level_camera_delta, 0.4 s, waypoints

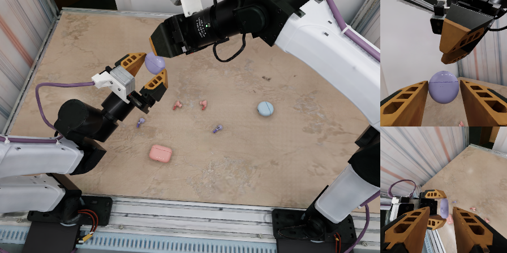R -47 385 400, -76 60 23, 55 43 72, 39. L -72 437 390, 64 -35 68, 76 13 -64, 49. Camera 716, 2 87 48, 100 -2 0

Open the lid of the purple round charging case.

R491505502504499501501 L500497498501500500495
